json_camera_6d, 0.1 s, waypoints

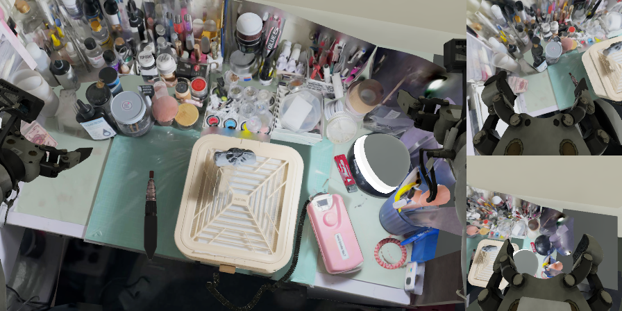R 308 -91 772, 1 -57 82, 100 2 0, 121. L -292 -38 870, 34 -46 82, 89 44 -12, 118. Camera 1027, 0 -30 -95
{"right": {"position": [0.308, -0.091, 0.772], "rotation": [0.018, -0.825, -0.566, 1.000, 0.021, 0.001], "gripper": 0.121}, "left": {"position": [-0.292, -0.038, 0.870], "rotation": [0.303, -0.770, -0.561, 0.891, 0.439, -0.121], "gripper": 0.118}}

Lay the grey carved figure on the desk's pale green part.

{"right": {"position": [0.308, -0.091, 0.772], "rotation": [0.018, -0.825, -0.566, 1.000, 0.021, 0.001], "gripper": 0.121}, "left": {"position": [-0.262, -0.035, 0.879], "rotation": [0.419, -0.744, -0.521, 0.826, 0.551, -0.122], "gripper": 0.106}}
